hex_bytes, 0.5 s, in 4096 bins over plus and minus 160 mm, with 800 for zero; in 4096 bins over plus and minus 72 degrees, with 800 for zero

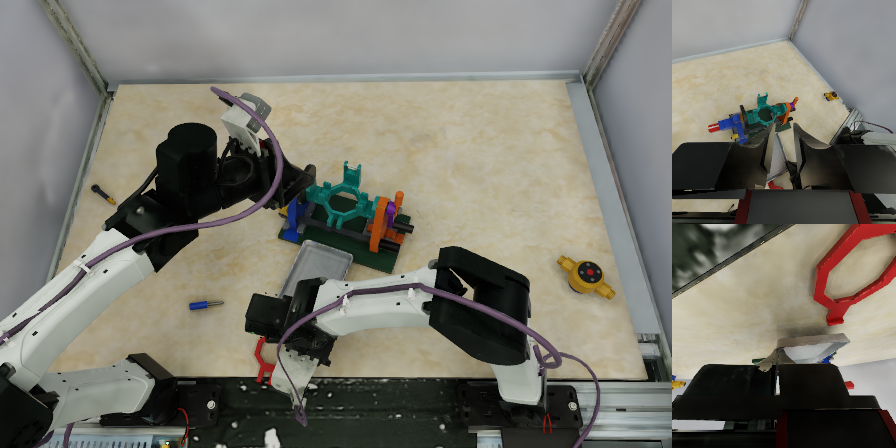R -54 918 320, 0 97 24, -92 -9 37, 2. L -79 661 457, 72 29 63, 69 -36 -63, 29. Camera 953, -3 87 49, 100 4 0

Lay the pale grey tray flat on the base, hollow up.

7F9806801800800806FFF800800800800800800A8C
